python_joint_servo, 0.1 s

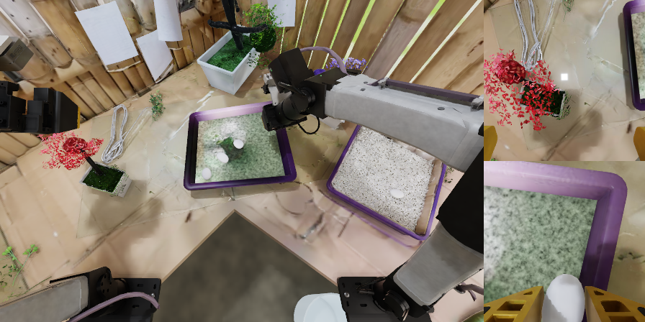R joints 30 112 89 -36 7 9, 434 -81 113, 49 15 -86, 33 -94 2, 28. L joints 12 76 98 -84 7 12, 272 348 307, 46 -2 -89, -3 -100 1, 94. Camera 48 15 560, 49 0 -87, 0 -100 0
right.servo_j([0.523, 1.960, 1.548, -0.631, 0.123, 0.150])
right.gripper.move(0.028)
left.servo_j([0.209, 1.334, 1.705, -1.474, 0.121, 0.216])
left.gripper.move(0.094)

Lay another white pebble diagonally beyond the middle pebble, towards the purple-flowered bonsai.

right.servo_j([0.567, 2.151, 1.738, -0.648, 0.016, -0.001])
right.gripper.move(0.000)
